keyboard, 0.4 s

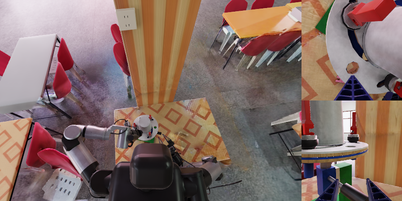R 64 1117 275, -55 -23 81, 83 -3 56, 40. L -116 1048 265, 17 94 30, 86 -29 43, 0. Camera 1314, -2 88 48, 100 2 0

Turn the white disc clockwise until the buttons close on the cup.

R> a20 f7 s11 q3 j1 x1
